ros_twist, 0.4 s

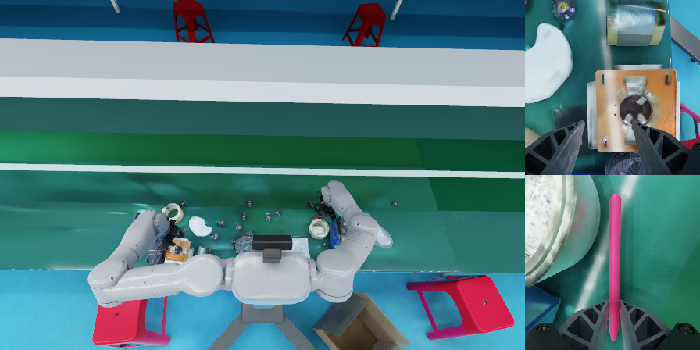R 403 -338 20, -10 -4 -99, 92 37 -11, 7. L 219 442 139, -2 -14 -99, -99 10 0, 42. Camera -119 41 1436, 48 -2 -88, 0 -100 2

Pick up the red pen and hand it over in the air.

right_twist: {linear: {x: 0.001, y: 0.001, z: 0.058}, angular: {x: 0.00, y: 0.00, z: 0.00}}
right_gripper: {position: 0.000}
left_twist: {linear: {x: 0.000, y: 0.000, z: 0.000}, angular: {x: 0.00, y: 0.00, z: 0.00}}
left_gripper: {position: 0.042}
